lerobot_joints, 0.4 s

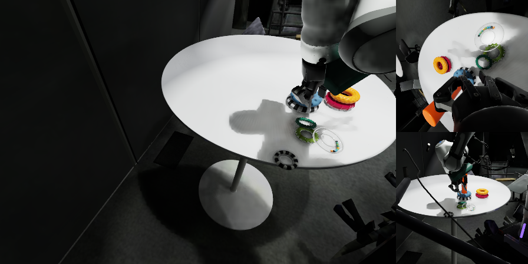R joints 39 22 -27 -126 -24 138 35, 532 35 86, 1 -45 -89, 2 89 -45, 43. Camera 265 536 423, 62 -29 -73, -42 -91 1
{"j1.pos": 39.5, "j2.pos": 22.4, "j3.pos": -27.4, "j4.pos": -126.0, "j5.pos": -23.9, "j6.pos": 137.8, "j7.pos": 34.8, "grip.pos": 49}

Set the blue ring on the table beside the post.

{"j1.pos": 46.5, "j2.pos": 37.3, "j3.pos": -29.0, "j4.pos": -108.1, "j5.pos": -27.6, "j6.pos": 120.5, "j7.pos": 42.4, "grip.pos": 39}
